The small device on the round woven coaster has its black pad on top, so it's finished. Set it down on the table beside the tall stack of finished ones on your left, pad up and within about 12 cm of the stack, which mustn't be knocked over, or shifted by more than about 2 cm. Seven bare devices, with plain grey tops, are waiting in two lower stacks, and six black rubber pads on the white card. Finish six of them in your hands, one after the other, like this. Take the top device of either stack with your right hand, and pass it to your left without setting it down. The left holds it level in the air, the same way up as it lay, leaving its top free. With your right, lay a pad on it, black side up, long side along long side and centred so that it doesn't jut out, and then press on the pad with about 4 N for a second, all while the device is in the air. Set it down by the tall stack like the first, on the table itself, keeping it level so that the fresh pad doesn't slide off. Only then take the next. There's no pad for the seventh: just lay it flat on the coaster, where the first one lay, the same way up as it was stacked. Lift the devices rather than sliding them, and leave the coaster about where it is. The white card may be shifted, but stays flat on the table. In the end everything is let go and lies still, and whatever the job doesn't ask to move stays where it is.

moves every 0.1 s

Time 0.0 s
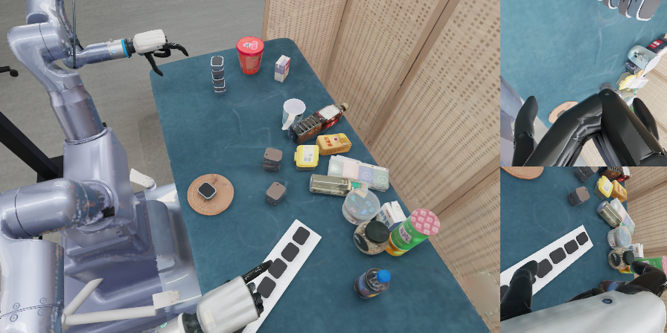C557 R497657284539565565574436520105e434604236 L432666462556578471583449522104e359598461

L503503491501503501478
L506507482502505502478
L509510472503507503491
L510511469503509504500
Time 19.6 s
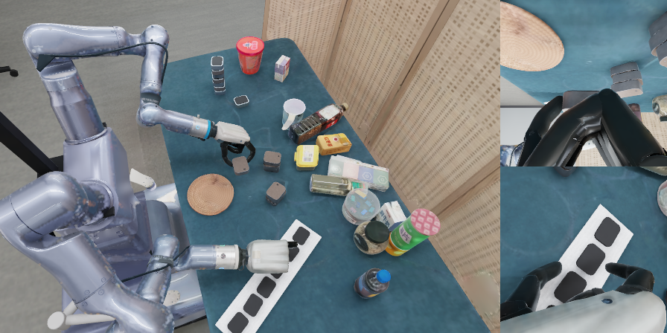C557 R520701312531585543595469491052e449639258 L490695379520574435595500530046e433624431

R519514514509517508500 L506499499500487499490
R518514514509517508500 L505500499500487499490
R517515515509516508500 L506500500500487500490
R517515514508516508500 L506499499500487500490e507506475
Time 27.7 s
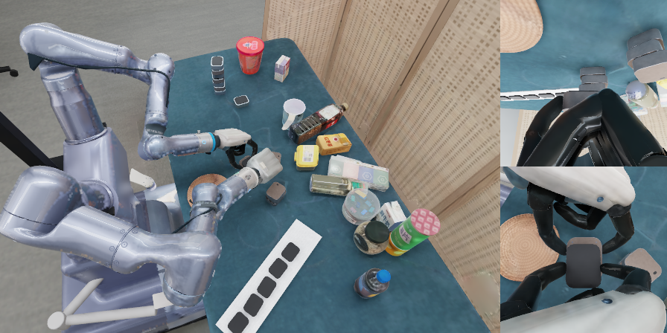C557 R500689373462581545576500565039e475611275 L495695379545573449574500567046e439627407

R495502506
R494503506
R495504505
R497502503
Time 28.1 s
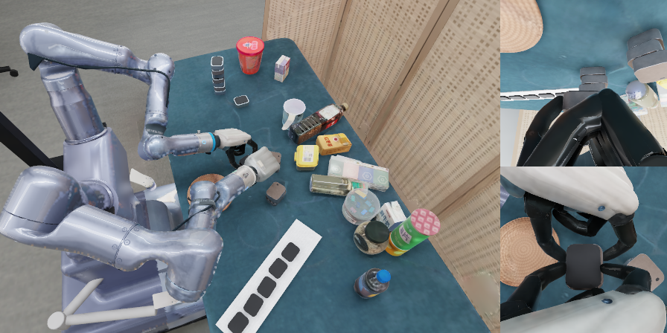C557 R498690375462581545576500565039e475612277 L495695379545573449574500567046e439627407

hold
hold
hold
hold
R500500501500500499519
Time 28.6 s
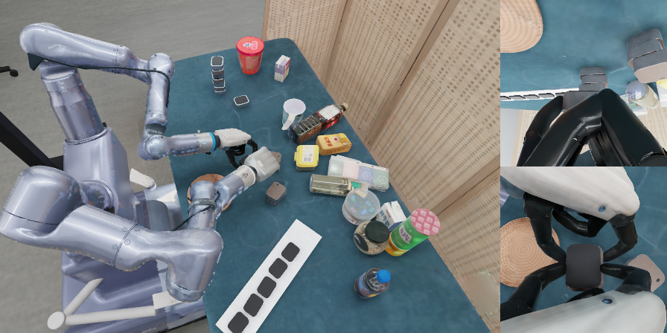C557 R498690375462581545576500565039e475612277 L495695379545573449574500567046e439627407

R500500500500500499519
R499498500500500500511
R499496500
R500494500
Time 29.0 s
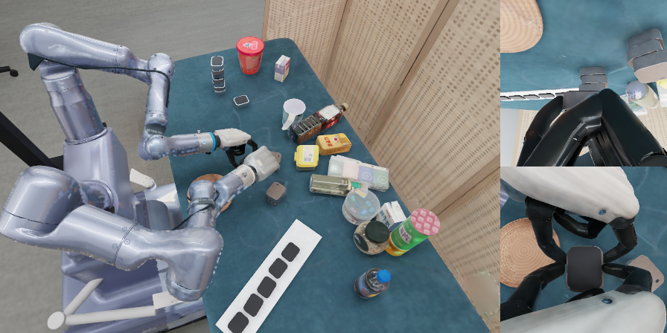C557 R498690375462581545576500565043e476612277 L495695379545573449574500567046e439627407

R501494500
R500498501500500500466
R501502501500500500466
R500505500500500500485
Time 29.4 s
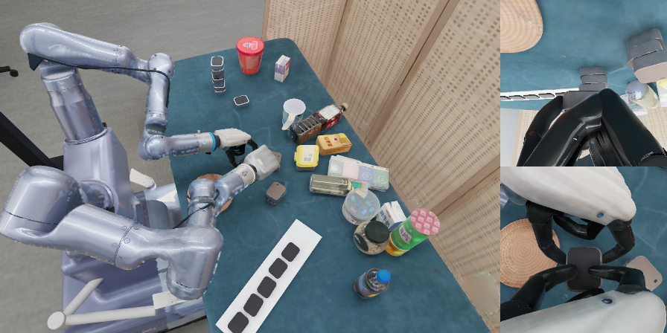C557 R498689375462581545576500565012e476611277 L495695379545573449574500567046e439627407

R500506500
R500506499
R500505499
R500503499
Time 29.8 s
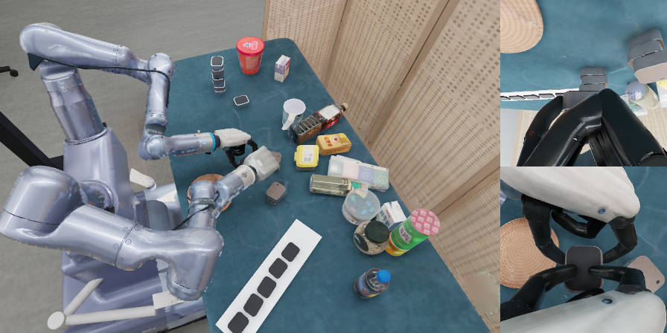C557 R498691376462581545576500565012e475613277 L495696379545573450574500567046e439627407

hold
hold
hold
hold
hold
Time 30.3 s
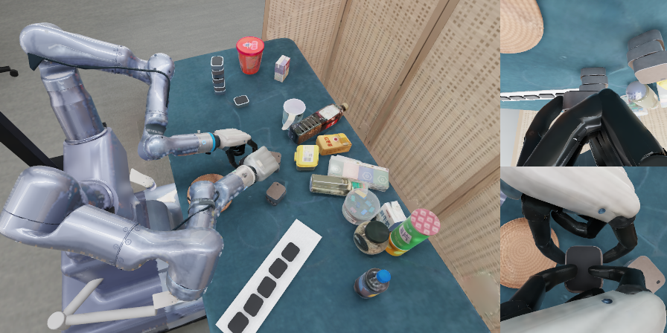C557 R498691375462581545576500565012e475613277 L495696379545574449574500567046e439627407

hold
hold
hold
hold
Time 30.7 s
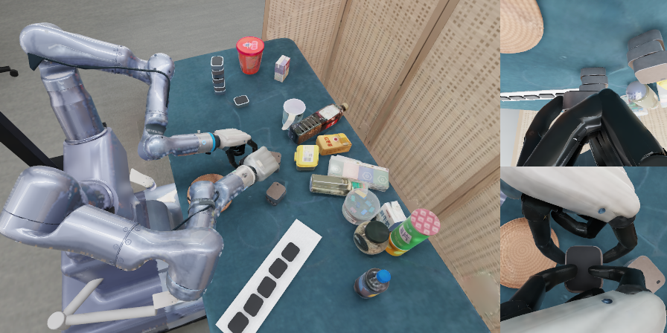C557 R498691375462581545576500565012e475613277 L495696379545573449574500567046e439627407

hold
hold
hold
hold
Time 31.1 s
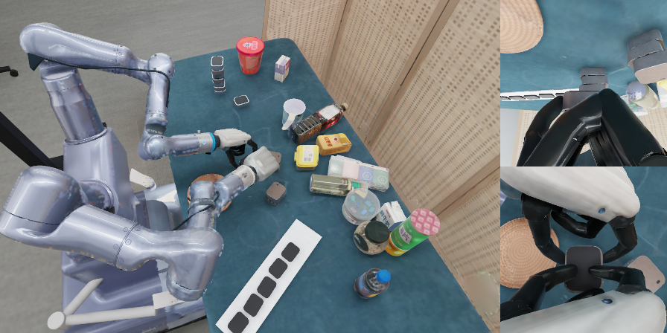C557 R498691375462581545576500565012e475613277 L495696379545573449575500567046e439627407

hold
hold
hold
R500496500
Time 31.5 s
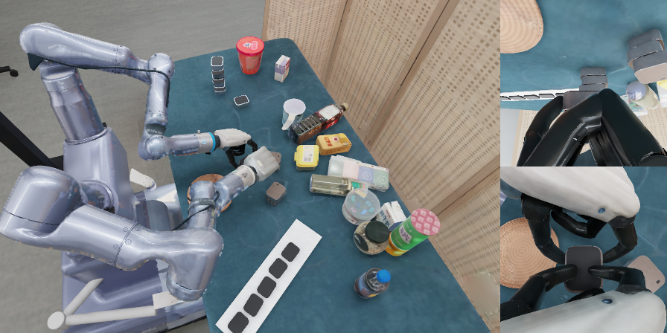C557 R498691375462581545576500565012e475613277 L495695379545573449575500567046e439627407

R500492500
R505490494
R510490489 L498502500
R514493485 L499502500
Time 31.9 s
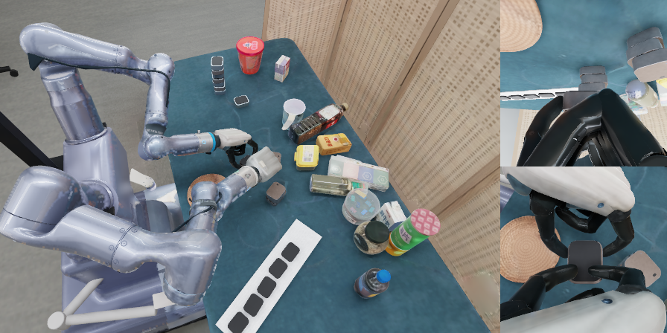C557 R500688372462581545576500565012e475610275 L495695379546573449575500567046e439627407

R514496485
R512497487
R506497494
R505498495500500499540
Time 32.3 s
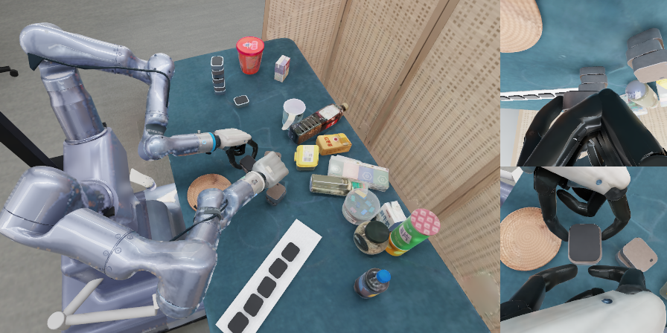C557 R504687368462581545576500565020e474609271 L495695379546573450574500567046e439627407

R506499494500500499540
R507499493500500500533
R506498495500500500518
R504498497500500499510
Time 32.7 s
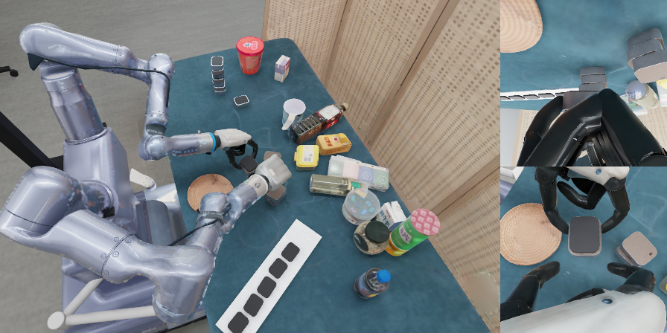C557 R506687366462581544576500565056e473609269 L495695379545573449574500567046e439627407

R504499496500500499505
R505499495500500500505
R505499496
R503498498
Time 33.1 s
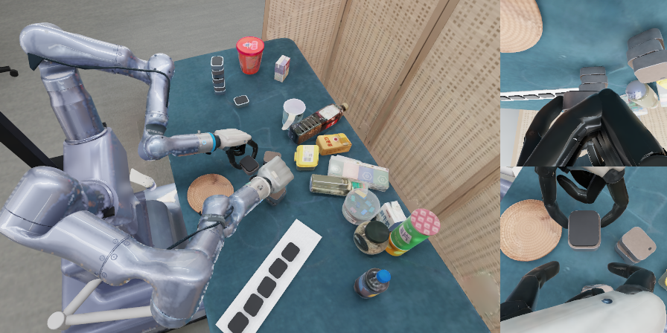C557 R507687364462581544576500565057e472609268 L495695379545573449574500567046e439627407

hold
hold
hold
hold
hold
